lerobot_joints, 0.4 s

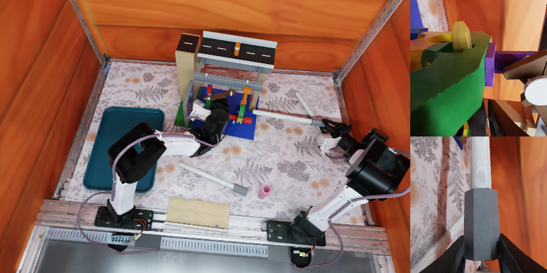R joints -36 109 47 29 -69 -112, 407 -421 101, 80 56 -21, 27 -3 96, 28. L joints -48 112 62 36 -40 -96, 435 -9 166, 97 -13 -19, 18 -6 98, 23. Camera -135 19 940, 47 2 -88, 8 -100 2
{"right_j1.pos": -36.2, "right_j2.pos": 109.4, "right_j3.pos": 47.3, "right_j4.pos": 28.8, "right_j5.pos": -69.1, "right_j6.pos": -111.7, "right_grip.pos": 31, "left_j1.pos": -48.0, "left_j2.pos": 112.0, "left_j3.pos": 62.1, "left_j4.pos": 36.3, "left_j5.pos": -39.7, "left_j6.pos": -96.4, "left_grip.pos": 25}

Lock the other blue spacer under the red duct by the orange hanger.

{"right_j1.pos": -36.2, "right_j2.pos": 109.4, "right_j3.pos": 47.3, "right_j4.pos": 28.8, "right_j5.pos": -69.1, "right_j6.pos": -111.7, "right_grip.pos": 0, "left_j1.pos": -48.8, "left_j2.pos": 110.7, "left_j3.pos": 61.1, "left_j4.pos": 36.7, "left_j5.pos": -40.9, "left_j6.pos": -96.5, "left_grip.pos": 26}
